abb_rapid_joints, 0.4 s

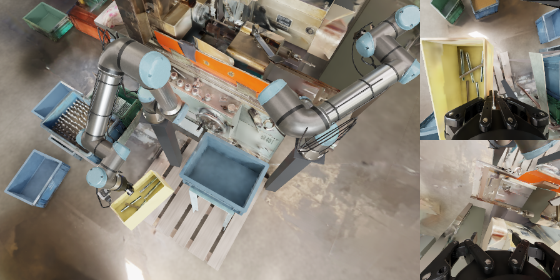R joints 44 -127 111 -95 -71 -41, 368 -500 728, 47 -2 -88, 2 100 -1, 88. L joints -107 -81 122 -122 -86 -166, -443 415 363, 13 -12 -98, 53 85 -3, 6. Camera -614 -31 1658, 36 9 -93, 24 -97 0
T_ROB_R: MoveAbsJ [44.1,-127.5,111.1,-94.9,-71.1,-41.1], vmax, fine, tool0;
T_ROB_R: g_MoveTo 87.6;
T_ROB_L: MoveAbsJ [-107.5,-80.9,122.5,-122.3,-86.0,-165.9], vmax, fine, tool0;
T_ROB_L: g_MoveTo 6.2;

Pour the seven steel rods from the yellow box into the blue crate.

T_ROB_L: MoveAbsJ [-96.5,-99.0,124.1,-108.3,-82.3,-129.5], vmax, fine, tool0;
T_ROB_L: g_MoveTo 0.0;
